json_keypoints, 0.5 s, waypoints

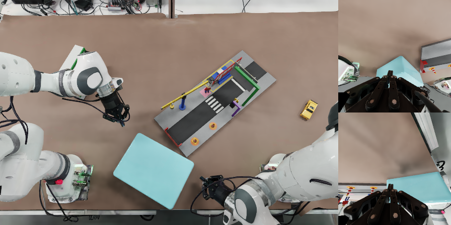R -56 -127 68, 48 50 -72, -72 69 0, 0. L 193 247 140, -53 -23 -82, 35 -94 4, 0. Camera -80 21 1045, 34 1 -94, 0 -100 -1
{"right": {"points": [-113.7, -186.7, 154.6, -48.5, -133.6, 68.3, -63.1, -119.5, 68.3]}, "left": {"points": [256.6, 274.2, 237.5, 196.3, 237.4, 140.0, 189.3, 256.2, 139.3]}}

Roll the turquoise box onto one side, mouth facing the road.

{"right": {"points": [-115.4, -187.2, 153.4, -50.6, -134.1, 67.0, -65.0, -120.2, 67.0]}, "left": {"points": [232.8, 295.6, 181.5, 173.0, 243.0, 91.1, 162.2, 260.1, 90.6]}}
